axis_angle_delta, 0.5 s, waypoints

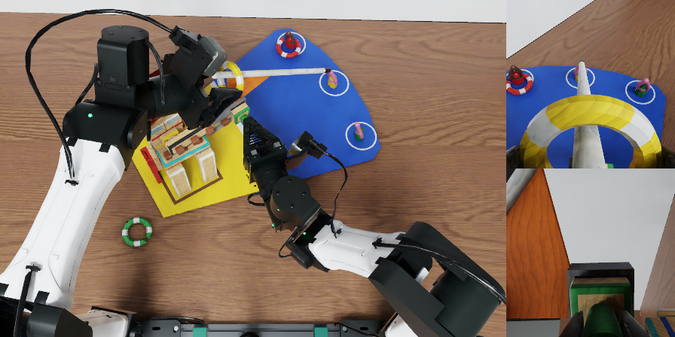R 362 26 198, 93 36 1, 1 0 -100, 18. L 389 69 299, 50 -75 -43, -82 -58 6, 60. Camera 15 40 893, 36 -3 -93, 0 -100 3

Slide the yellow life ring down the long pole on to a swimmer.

right position: 0.0 0.0 0.0; rotation: -0.63 0.25 0.74 0.1; gripper: 1.6
left position: 0.3 -0.3 -0.1; rotation: -0.25 -0.35 -0.90 1.4; gripper: 2.0
